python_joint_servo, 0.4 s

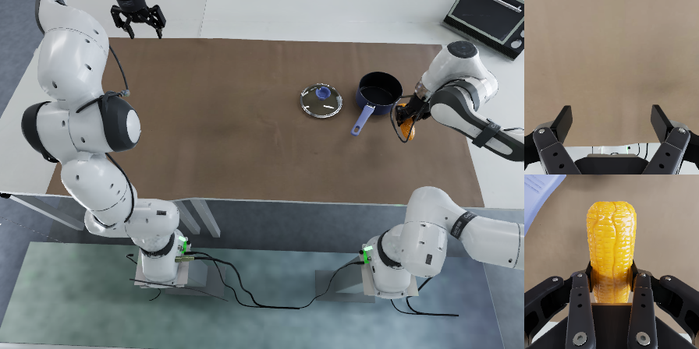R joints -109 67 116 -141 -57 95 32, 413 -447 136, 4 2 -100, 11 -99 -2, 41. L joints -2 2 2 -86 -2 88 3, 562 437 343, -3 -3 -100, 0 -100 3, 88. Camera -245 23 1077, 42 3 -91, 5 -100 -1
right.servo_j([-1.895, 1.173, 2.025, -2.461, -0.992, 1.663, 0.563])
right.gripper.move(0.041)
left.servo_j([-0.038, 0.038, 0.041, -1.510, -0.032, 1.537, 0.060])
left.gripper.move(0.088)

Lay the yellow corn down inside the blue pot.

right.servo_j([-1.652, 1.007, 1.892, -2.221, -0.943, 1.699, 0.720])
right.gripper.move(0.001)
